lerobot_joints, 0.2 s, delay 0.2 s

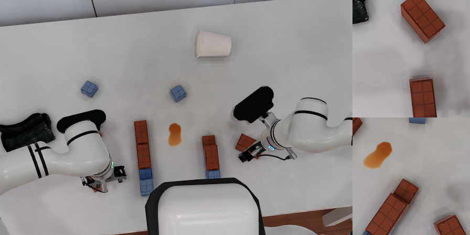R joints 39 77 -146 -104 -125 -62 217, 293 -183 68, 15 12 -98, 53 -85 -2, 45. L joints -47 -89 143 99 123 78 -260, 262 165 66, 4 1 -100, 12 -99 0, 47. Camera -11 40 1162, 35 -5 -94, -13 -99 0
{"right_j1.pos": 39.2, "right_j2.pos": 77.2, "right_j3.pos": -145.9, "right_j4.pos": -104.4, "right_j5.pos": -125.0, "right_j6.pos": -62.0, "right_j7.pos": 217.5, "right_grip.pos": 75, "left_j1.pos": -46.9, "left_j2.pos": -88.8, "left_j3.pos": 143.3, "left_j4.pos": 99.3, "left_j5.pos": 122.9, "left_j6.pos": 78.1, "left_j7.pos": -259.9, "left_grip.pos": 78}

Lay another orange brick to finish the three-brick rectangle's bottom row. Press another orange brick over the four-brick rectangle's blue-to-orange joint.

{"right_j1.pos": 36.7, "right_j2.pos": 71.4, "right_j3.pos": -148.1, "right_j4.pos": -103.4, "right_j5.pos": -120.5, "right_j6.pos": -52.2, "right_j7.pos": 198.4, "right_grip.pos": 77, "left_j1.pos": -44.5, "left_j2.pos": -87.1, "left_j3.pos": 143.0, "left_j4.pos": 100.7, "left_j5.pos": 124.6, "left_j6.pos": 77.3, "left_j7.pos": -262.1, "left_grip.pos": 78}
